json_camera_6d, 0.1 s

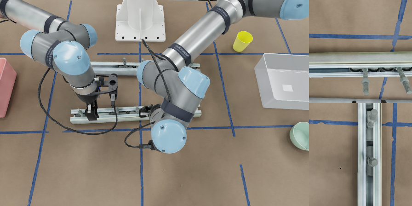R -220 15 754, -6 42 90, 8 90 -42, 83. L 12 15 740, -7 -19 98, -100 4 -6, 39. Camera 814, 5 -42 -91
{"right": {"position": [-0.220, 0.015, 0.754], "rotation": [0.995, -0.047, 0.083, 0.078, 0.904, -0.420], "gripper": 0.083}, "left": {"position": [0.012, 0.015, 0.740], "rotation": [0.028, 0.980, 0.195, -0.997, 0.040, -0.062], "gripper": 0.039}}

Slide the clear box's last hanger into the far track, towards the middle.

{"right": {"position": [-0.220, -0.004, 0.717], "rotation": [0.995, -0.045, 0.084, 0.076, 0.905, -0.418], "gripper": 0.083}, "left": {"position": [0.015, 0.011, 0.723], "rotation": [0.031, 0.981, 0.193, -0.997, 0.044, -0.064], "gripper": 0.039}}
